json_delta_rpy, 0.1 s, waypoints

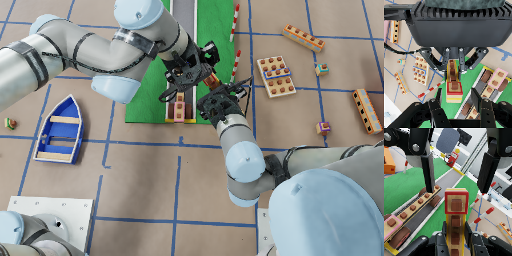R 429 -103 182, 87 17 -47, 40 -80 45, 32. L 419 -63 255, 18 -41 -90, -40 80 -44, 55. Camera -4 -44 900, 39 1 -92, 5 -100 1

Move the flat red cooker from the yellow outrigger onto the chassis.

{"right": {"position": {"x": -0.1, "y": 0.2, "z": -0.5}, "rotation": {"roll": -0.2, "pitch": 0.5, "yaw": -0.5}, "grip": 0.00}, "left": {"position": {"x": -1.7, "y": 6.8, "z": 14.9}, "rotation": {"roll": -0.5, "pitch": -0.1, "yaw": 0.1}}}
